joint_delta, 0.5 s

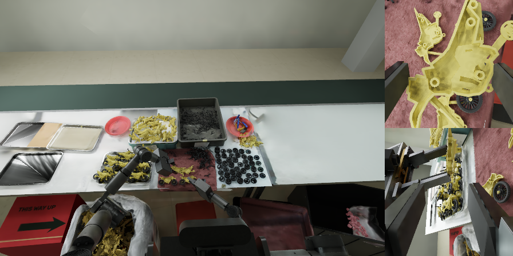R joints 102 -101 -103 -84 51 35 20, 504 32 138, 71 68 -18, 1 -26 -97, 28. L joints -132 -83 132 -83 -54 80 32, 596 125 125, 11 -58 -80, -98 -21 2, 56. Camera -98 61 1214, 69 -4 -72, -5 -100 1

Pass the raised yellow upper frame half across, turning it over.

R539508469537488472534499 L518498483458492511499495
